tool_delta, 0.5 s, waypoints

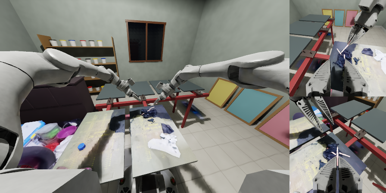R 101 451 658, -47 84 27, 48 -2 88, 5. L -59 416 682, 62 75 23, 35 0 -94, 58. Base. Camera 591, 0 50 87, 100 0 0

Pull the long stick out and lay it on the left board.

R587272607522516462495 L500500500500500500502 B500500500
